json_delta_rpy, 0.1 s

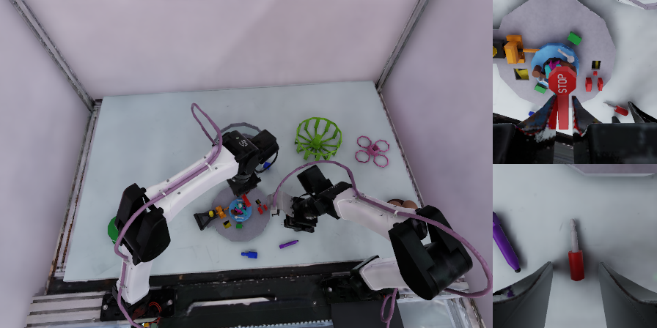R 204 -155 18, 5 50 -86, 100 -9 1, 42. L 268 5 132, 26 13 -95, 43 -90 -1, 11. Camera -91 5 923, 49 -2 -87, -7 -100 -1

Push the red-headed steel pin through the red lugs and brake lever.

{"right": {"grip": 0.00}, "left": {"grip": 0.00}}
